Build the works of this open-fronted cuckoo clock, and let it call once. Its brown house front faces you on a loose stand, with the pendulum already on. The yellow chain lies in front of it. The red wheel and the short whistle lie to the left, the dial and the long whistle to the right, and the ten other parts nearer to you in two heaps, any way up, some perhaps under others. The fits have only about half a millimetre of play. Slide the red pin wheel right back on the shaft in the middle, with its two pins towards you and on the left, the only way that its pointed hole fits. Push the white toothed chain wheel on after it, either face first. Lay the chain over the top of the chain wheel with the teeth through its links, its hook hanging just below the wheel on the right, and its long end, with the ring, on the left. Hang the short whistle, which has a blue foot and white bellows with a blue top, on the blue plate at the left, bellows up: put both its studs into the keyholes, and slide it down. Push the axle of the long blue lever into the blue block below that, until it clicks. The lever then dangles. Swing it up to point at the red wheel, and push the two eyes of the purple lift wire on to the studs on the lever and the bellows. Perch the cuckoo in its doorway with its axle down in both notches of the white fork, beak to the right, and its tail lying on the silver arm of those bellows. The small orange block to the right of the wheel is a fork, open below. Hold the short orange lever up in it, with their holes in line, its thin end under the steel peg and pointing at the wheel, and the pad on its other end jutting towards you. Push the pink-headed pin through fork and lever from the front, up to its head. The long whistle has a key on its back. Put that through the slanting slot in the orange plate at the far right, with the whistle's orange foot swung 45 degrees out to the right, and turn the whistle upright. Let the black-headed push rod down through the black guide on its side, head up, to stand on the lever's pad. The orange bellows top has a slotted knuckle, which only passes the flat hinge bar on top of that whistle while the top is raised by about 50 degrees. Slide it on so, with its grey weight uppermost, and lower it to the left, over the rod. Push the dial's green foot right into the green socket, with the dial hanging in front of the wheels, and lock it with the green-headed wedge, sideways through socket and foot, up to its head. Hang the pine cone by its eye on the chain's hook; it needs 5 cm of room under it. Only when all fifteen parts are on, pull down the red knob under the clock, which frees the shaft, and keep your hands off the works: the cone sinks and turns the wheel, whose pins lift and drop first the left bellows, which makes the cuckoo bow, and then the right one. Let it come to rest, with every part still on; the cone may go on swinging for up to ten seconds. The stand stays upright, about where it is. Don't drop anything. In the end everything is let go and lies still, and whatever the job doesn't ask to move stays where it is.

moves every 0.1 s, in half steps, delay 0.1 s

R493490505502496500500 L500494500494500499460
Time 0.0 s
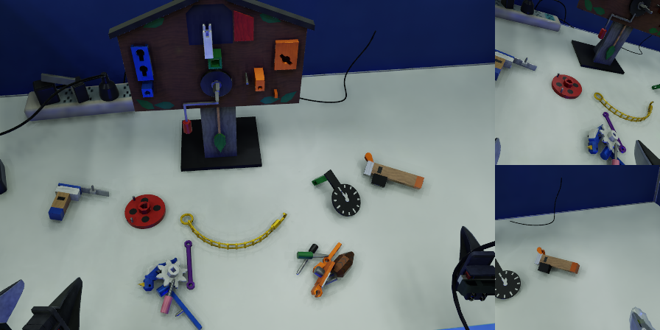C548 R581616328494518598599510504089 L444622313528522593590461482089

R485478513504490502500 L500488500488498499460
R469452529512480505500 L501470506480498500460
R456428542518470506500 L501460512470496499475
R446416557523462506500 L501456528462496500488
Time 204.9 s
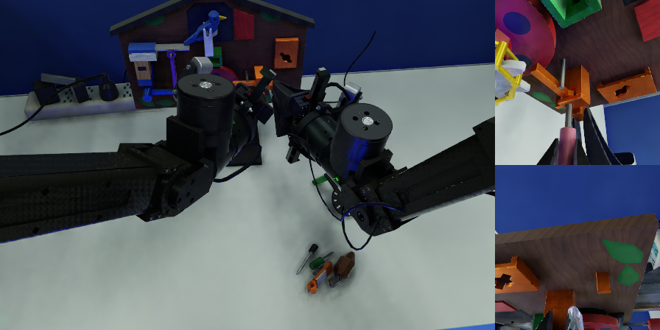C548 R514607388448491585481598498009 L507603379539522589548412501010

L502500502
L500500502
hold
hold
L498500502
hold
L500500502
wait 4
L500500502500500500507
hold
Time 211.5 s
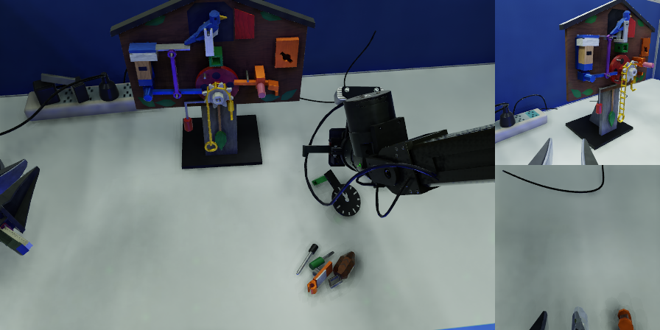C548 R546636388499562578600493506016 L433606344555485582583500445019

R555514475474480437500 L500504498
R555512473472478439500 L500504498
R557508470470476439500 L500504500
R558506468468474440500
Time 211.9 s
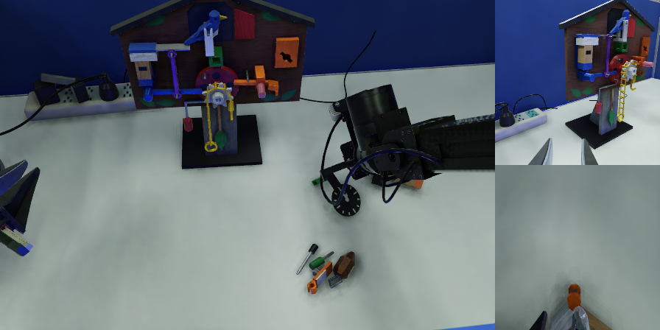C548 R554639384513572568588460525016 L433607344555485582583500445019

R556502465466472442500
R556500465465470444500
R554496461463470446500
R554494461461470448500
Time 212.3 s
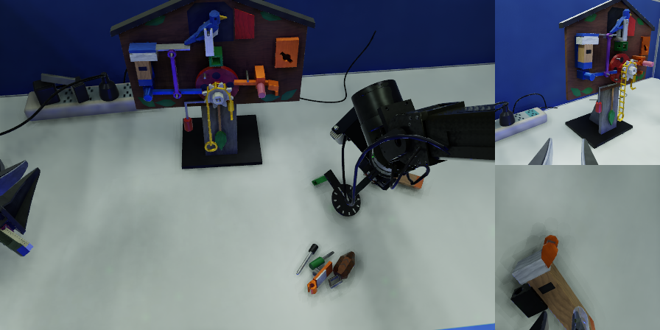C548 R562639379527578556563442552016 L433607344555486583583499445019

R550490463462472454500
R546490464466474460500
R535490471475480471500
R526490479482486478500
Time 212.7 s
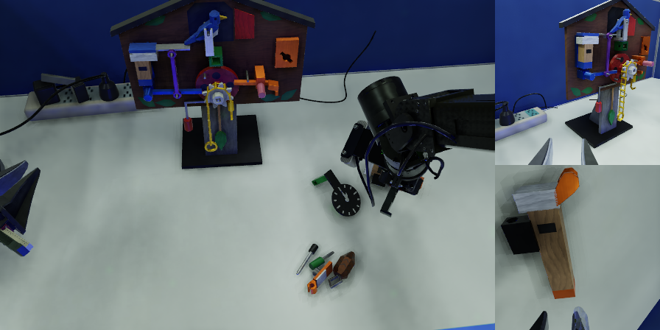C548 R569639373537581545538443573016 L433607344555486583583499445019

R517492488489494487500
R511494491495500493500
R509496493
R509496495
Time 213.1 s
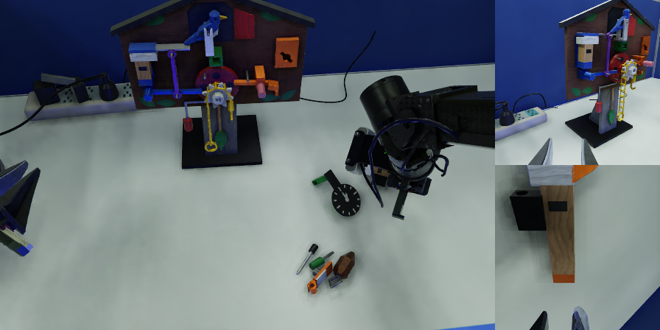C548 R570638372539581543533444576016 L433607344555486583583499445019

R509496495
R509496495
R506498497
hold
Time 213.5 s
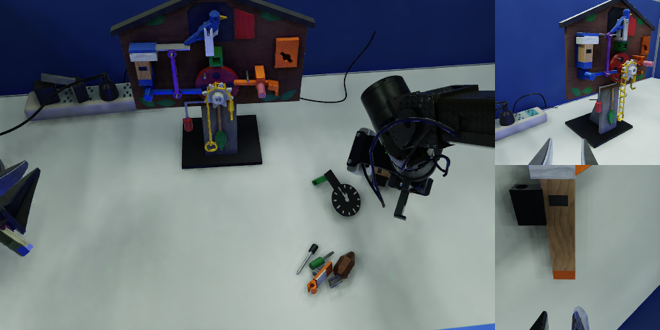C548 R571638372540581543533444576016 L433607344555486583583499445019

hold
hold
hold
R502508504500500500516
R503516508500500500516
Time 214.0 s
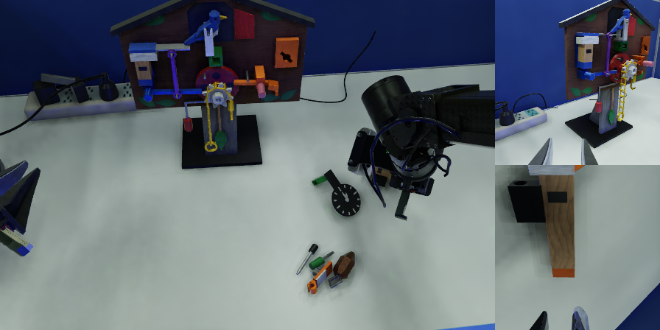C548 R571638372540581542533444576023 L433607344555486583583499445019

R504530517500500500509
R506538521
R504536521
R502528518
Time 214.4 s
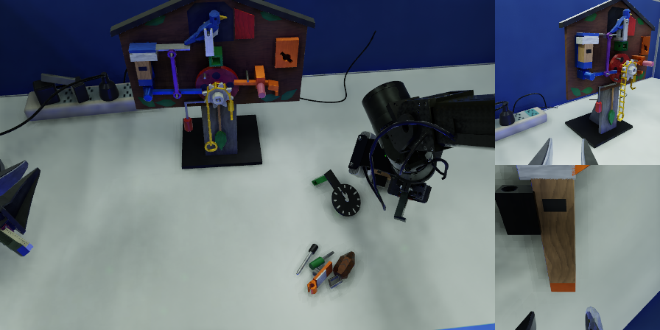C548 R573643375541581542533444576031 L433607344555486583583499445019

R500524516
R501520512
R501520512
R499516510
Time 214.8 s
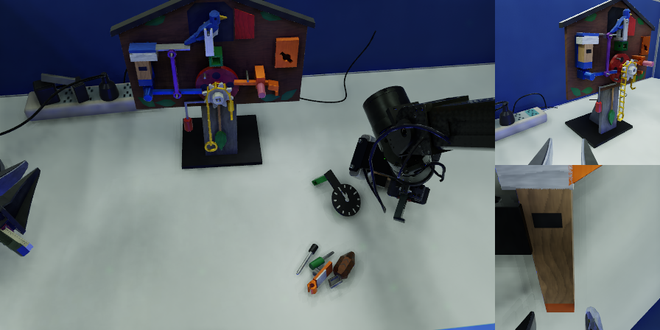C548 R574646377541581542533444576031 L433607344555486583583499445019

R499516508
R499518508
R499516508
R497514506
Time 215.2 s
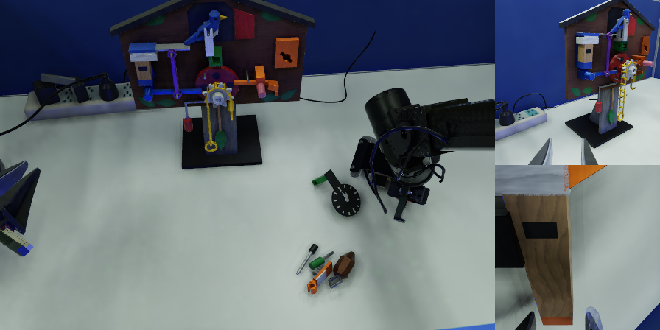C548 R575648378541581542533444576031 L433607344555486583583499445019

R496510504
R496510504
R496508504
R496508502
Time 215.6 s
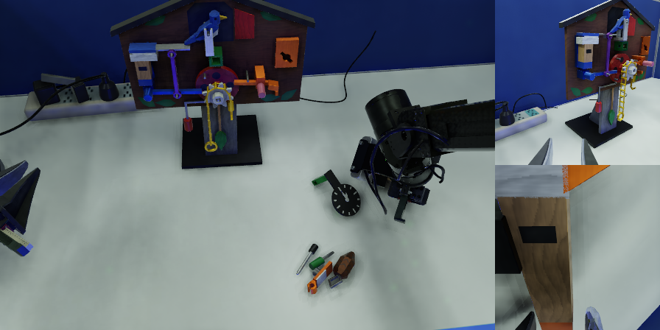C548 R575648378541581542533443576031 L433607344555486583583499445019

R496508502
R496508502
R496506502
R498504500
hold
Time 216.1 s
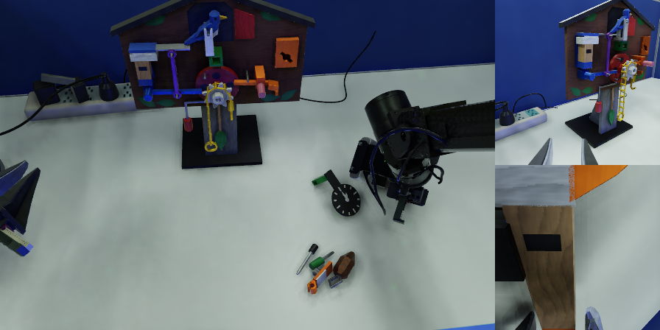C548 R574649378540581542533444576031 L433607344555486583583499445019

hold
R500500500500502500469
R500500500500502500469
R500500500500500500482
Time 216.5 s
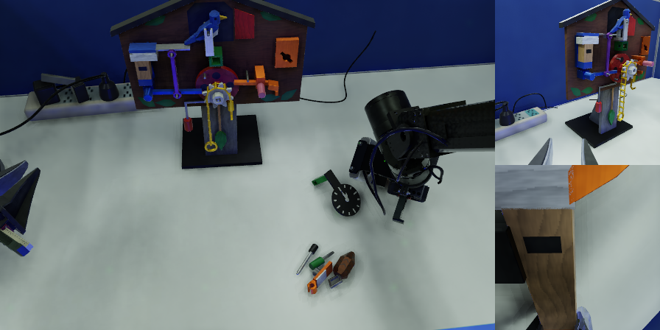C548 R574649379540581542533444576020 L433607344555486583583499445019

R500500498500500500482
R500500498500500500482
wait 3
R500498498
R500494500
R500482500
R500470500
R490452503506500501490
R479438506514500501490
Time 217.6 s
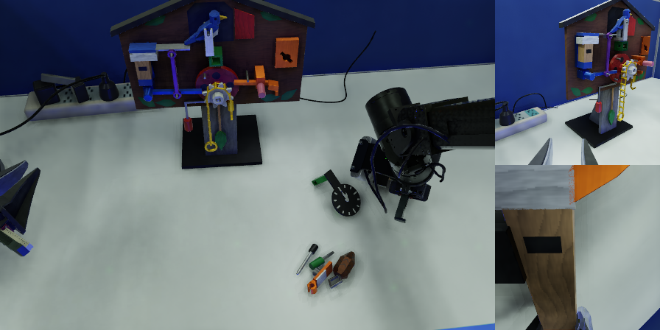C548 R574646378540581542533445576020 L433607344555486583583499445019

R457434504530498505490
R438434502542498506490
R416438496555498514490
R406438493564498521490
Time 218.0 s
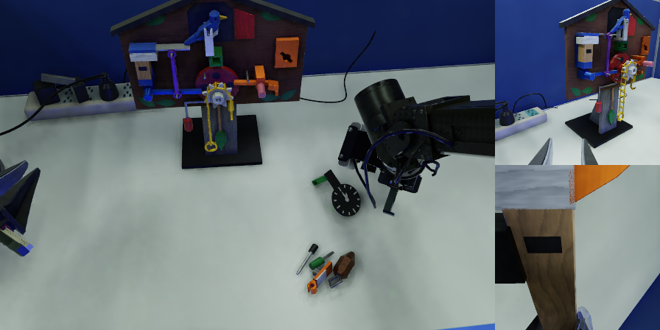C548 R563636375535572559533431565020 L433607344555486583583499445019

R405432500567500531490
R406422513569500537490
R409412527566502541490
R408404537564502543490
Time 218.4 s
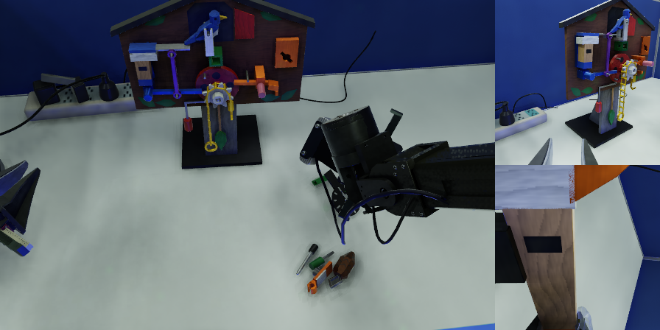C548 R545625374521550584545419537020 L433607344555486583583499445019

R414404538560502546490
R420410534554500546490
R438422532544502539490
R454432534535502532490
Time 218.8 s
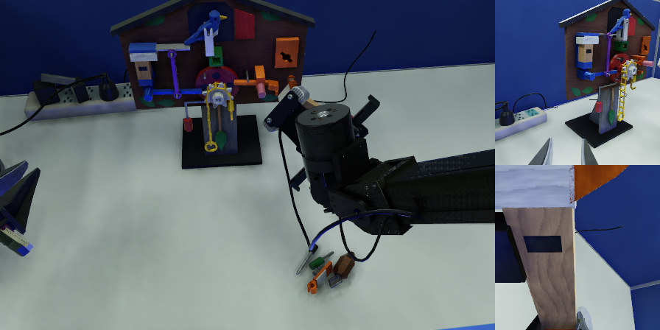C548 R529612379510526596564424514020 L433607344555486583583499445019

R474456534522502520490
R488470535513502511490
R495482530507502507490
R498484524505500507490
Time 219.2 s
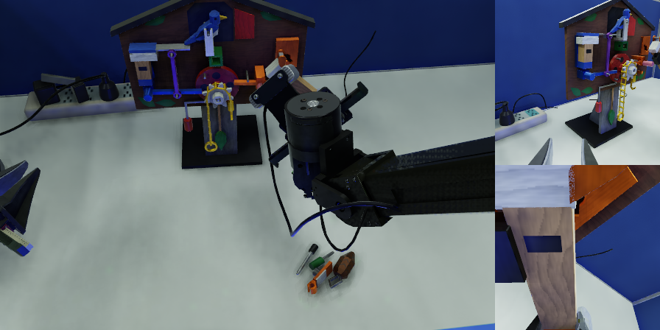C548 R526608385509519598569428507020 L433607344555486583583499445019

R494486516506500505490
R497488512504500504490
R497488508
R497488506
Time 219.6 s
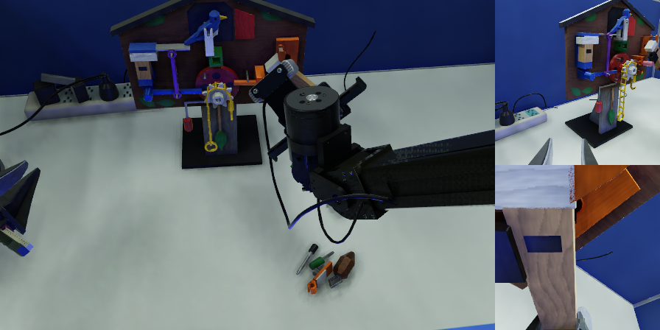C548 R526608386509519598569428508020 L433607344555486583583499445019

R497488506506500505490
R497488506506500505490
R497486506506500505490
R498488504
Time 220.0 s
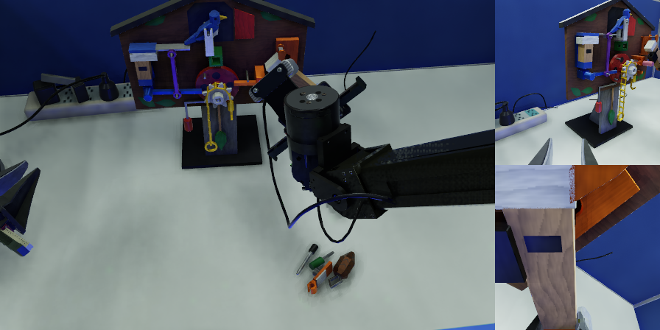C548 R526608387509518598570429507020 L433607344555486583583499445019

R498492502
hold
hold
hold
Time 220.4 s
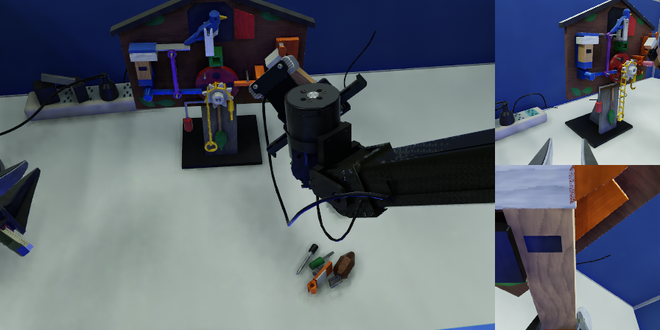C548 R526607387509517598571429506020 L433607344555486583583499445019

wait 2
R500500500
R502500502
hold
R502500504
R503500506
R503500506
R504500504
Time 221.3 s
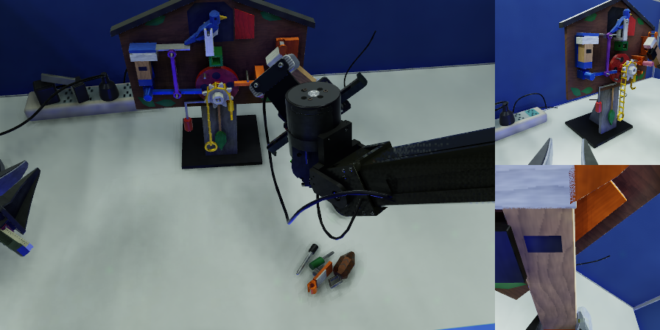C548 R526607388509517598571430506020 L433607344555486583583499445019

R502500504
R502500504
hold
hold
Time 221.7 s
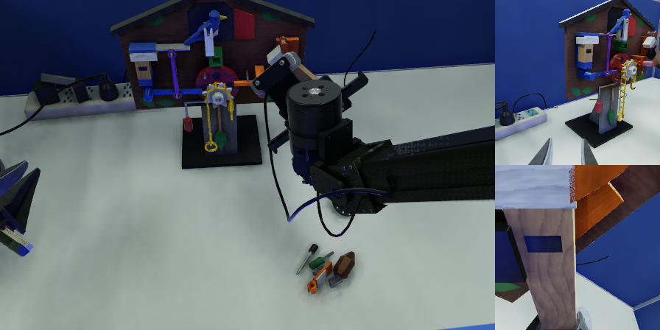C548 R527607388509517598571430505020 L433607344555486583583499445019

R500502502
hold
R502502502
hold
hold
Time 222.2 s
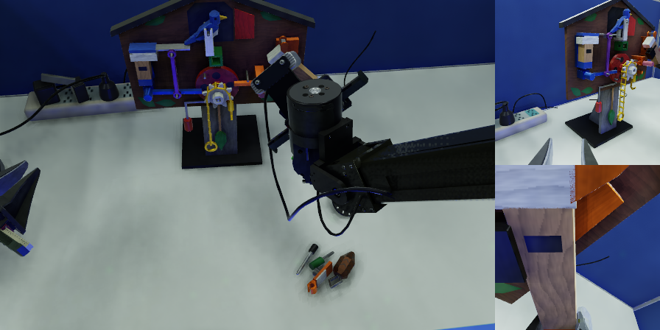C548 R527607389509517598571430505020 L433607344555486583583499445019

R500500502
R500502502
hold
hold
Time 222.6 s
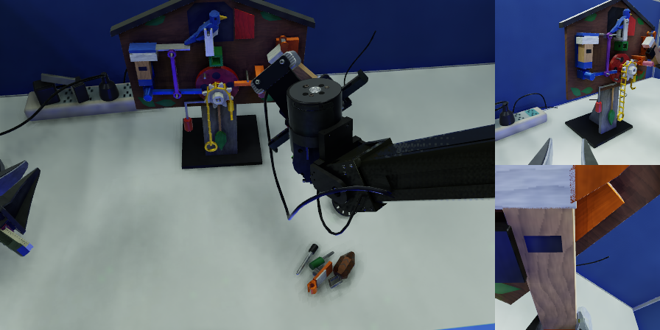C548 R527607389509517598571430506020 L433607344555486583583499445019

R500502502
R498502502
R498500502
hold
R500498502
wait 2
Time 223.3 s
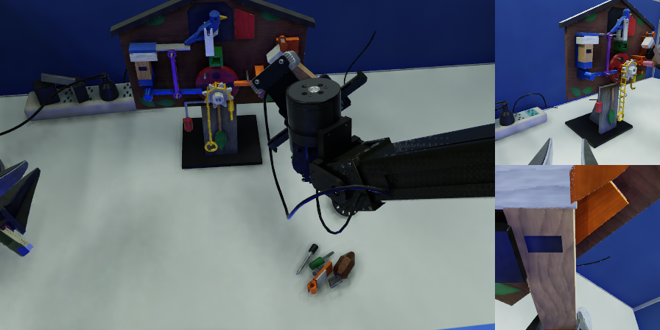C548 R526607389509517598571429506020 L433607344555486583583499445019

R500500502
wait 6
R500500502500500500508
hold
R500500504502502500500
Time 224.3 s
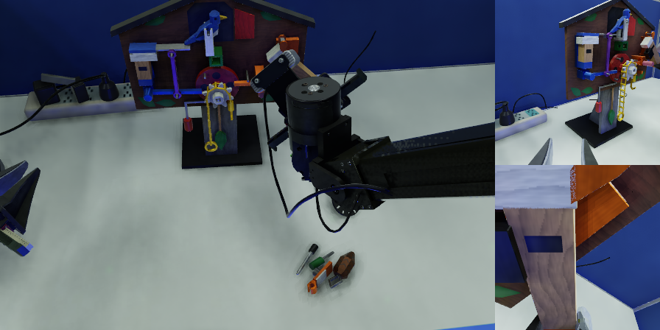C548 R526607390509517598571429506020 L433607344555486583583499445019

R500500504
R500498504502502500500
hold
hold
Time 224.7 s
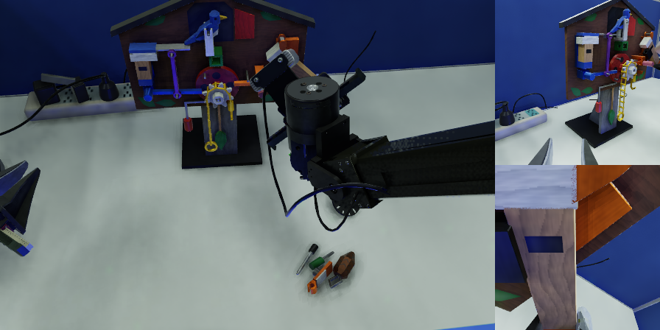C548 R526607391510517598571429505020 L433607344555486583583499445019

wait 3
R500500502502502502500
R500500500
R498500500499502508500
R496502500499502512500
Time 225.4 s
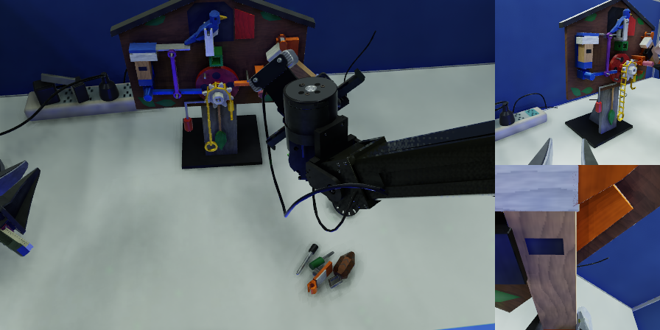C548 R526607391511516598571430504020 L433607344555486583583499445019

R494504499499502514500
R492504499498500516500
R492504499498500518500
R492506499498500518500
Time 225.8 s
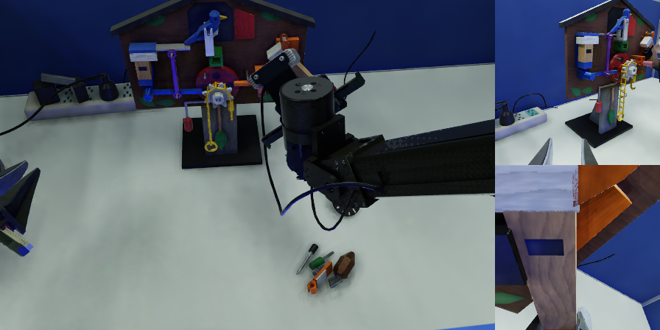C548 R525608390510518598577436504020 L433607344555486583583499445019

R490506499500498524500
R486506499499498530500
R484508498497498532500
R484508498497500534500
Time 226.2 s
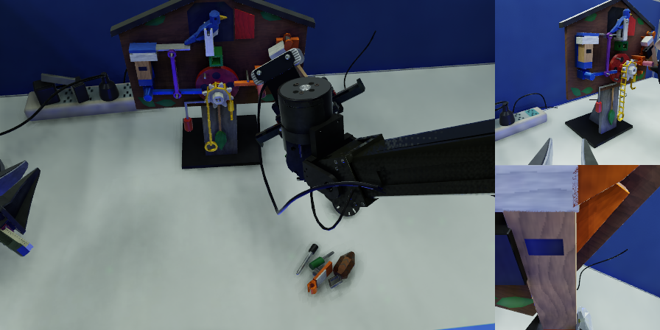C548 R524609390507521598586449505020 L433607344555486583583499445019

R486506499497500528500
R486504499499500528500
R484504498499500530500
R486504499497500528500
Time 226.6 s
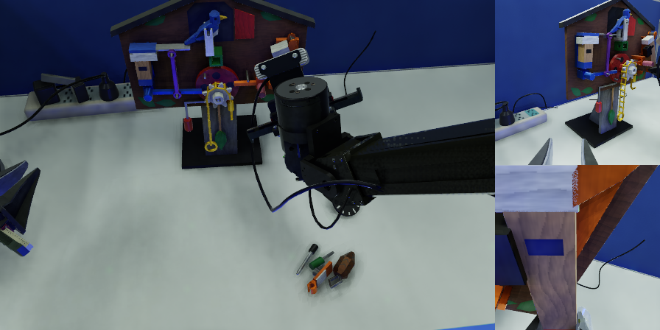C548 R522610390503523597593465505020 L433607344555486583583499445019

R484502498497498530500
R484502498497498532500
R486502499499500528500
R484500498499500526500
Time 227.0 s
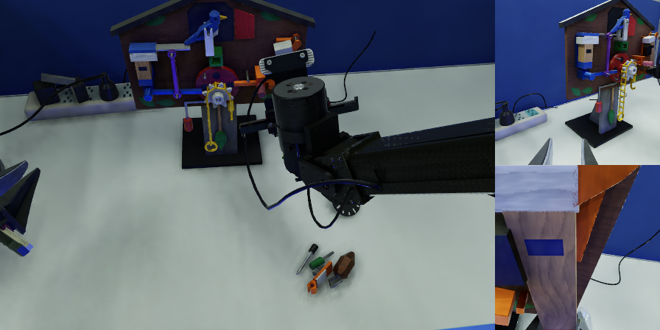C548 R519611390498525597598482506020 L433607344555486583583499445019

R484500498499500530500
R486500499497500528500
R488498499498500522500
R492498499499500514500
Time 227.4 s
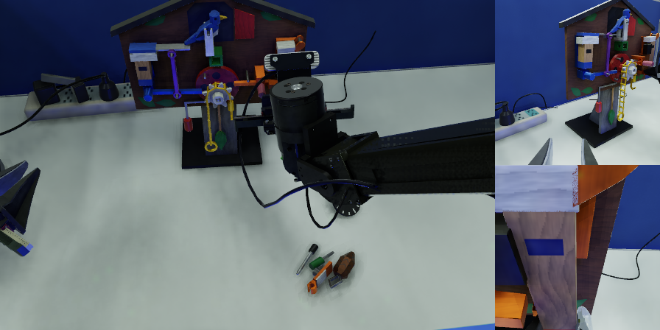C548 R517611390495526597600497506020 L433607344555486583583499445019

R494498499499500510500
hold
hold
hold
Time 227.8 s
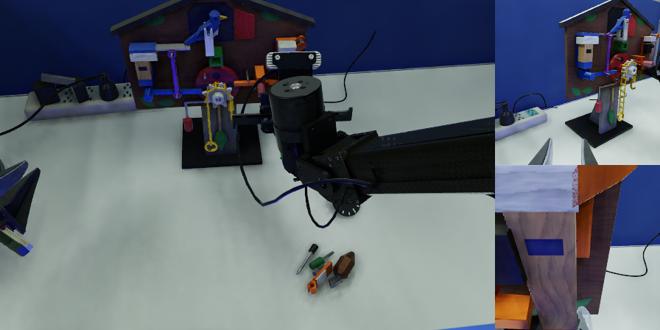C548 R517611390494526596600501506020 L433607344555486583583499445019

hold
R500500500500500500514
R500500500500500500508
hold
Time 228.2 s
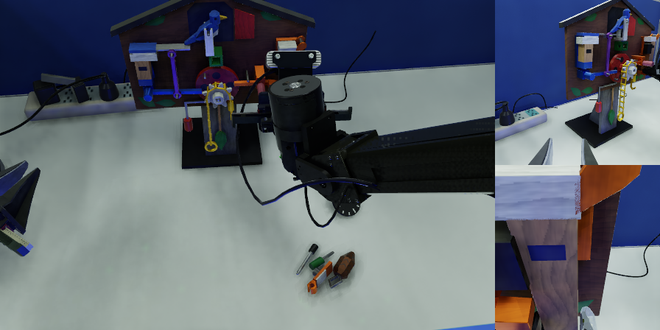C548 R517611390494526597600501506030 L433607344555486583583499445019

hold
hold
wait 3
R500502496
R501502494
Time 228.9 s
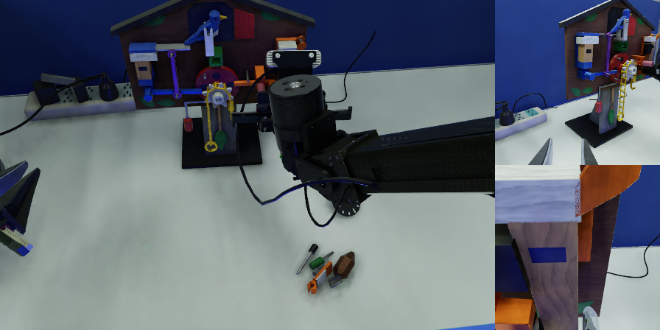C548 R517611390494526596600501506028 L433607344555486583583499445019

R500500482
R501496472498500502500
R497504468488498503500
R493520465477496506500
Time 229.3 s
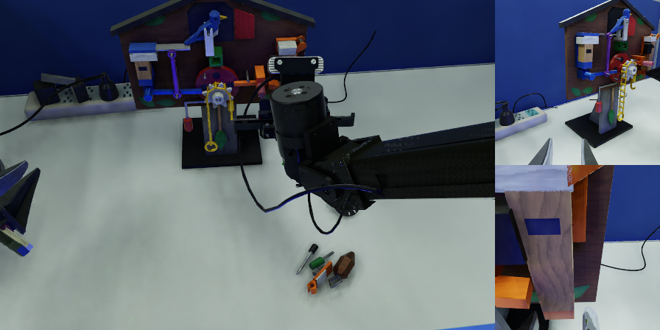C548 R517611386494528596600502506028 L433607344555486583583499445019

R496552461459494508500
R496572459445494508500
R501578450437498512500
R510576441434502513500
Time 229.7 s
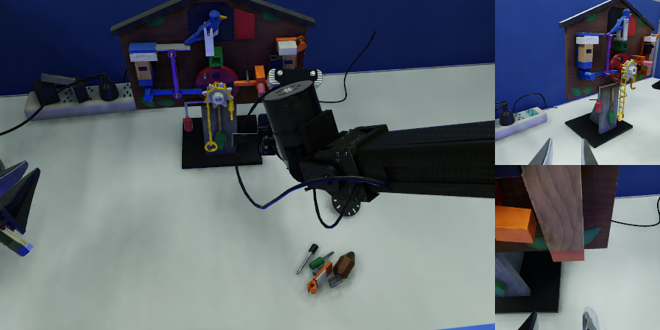C548 R516622379489555582599510507028 L433607344555486583583499445019

R521570434433510511500
R523560430433514511500
R525554430433520509500
R527554428431524507500
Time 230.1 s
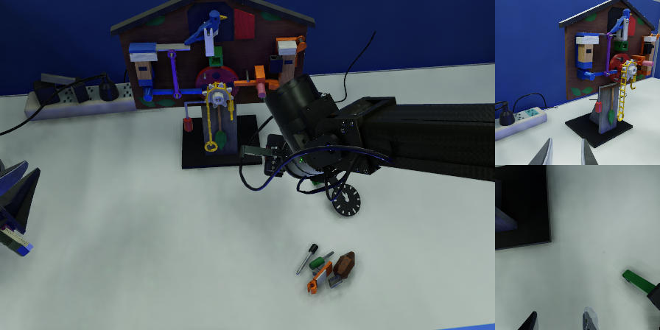C548 R520632369489583554598518493028 L433607344555486583583499445019

R529546429433528505500
R529538429435530505500
R530526427437532504500
R530516425438534502500
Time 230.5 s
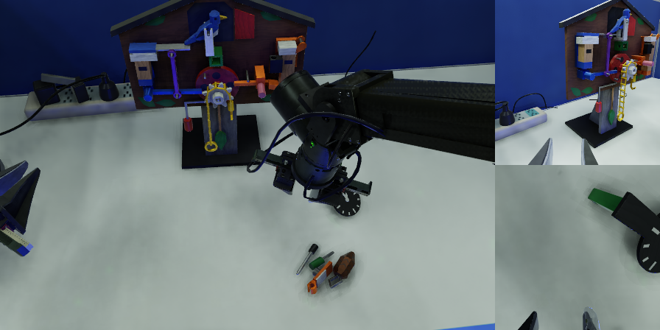C548 R525638359492598520593515468028 L433607344555486583583499445019

R525506428442532500500
R523500434448530499500
R517496447460524498500
R512496461472516497500
